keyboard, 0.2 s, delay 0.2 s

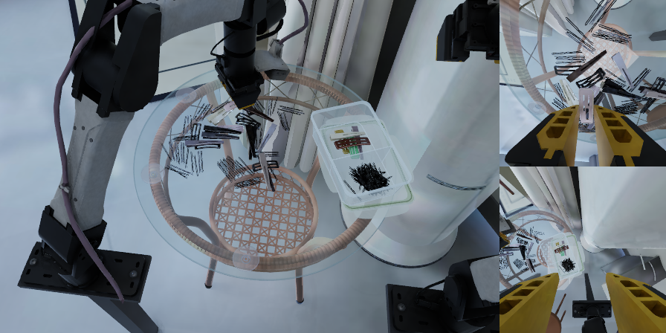R 312 386 439, 7 89 45, 99 -3 -11, 60. L -21 622 570, -3 100 -3, 45 -1 -89, 17. Camera 695, 0 84 55, 100 0 0

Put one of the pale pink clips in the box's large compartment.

R> x1 L> d22 r18 s5 i1 q1 l2 x3
